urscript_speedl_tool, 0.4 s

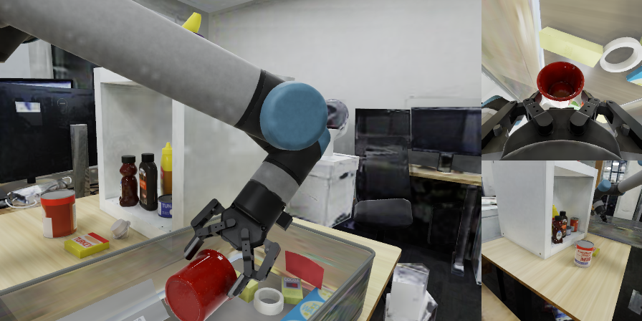R -37 259 424, -56 75 -36, 79 36 -50, 85. Camera 330, 1 18 98, 100 -4 0

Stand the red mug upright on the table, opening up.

speedl(in_tool([0.021, -0.001, 0.032, 0.00, 0.00, 0.00]), a=5)
rq_move(0)
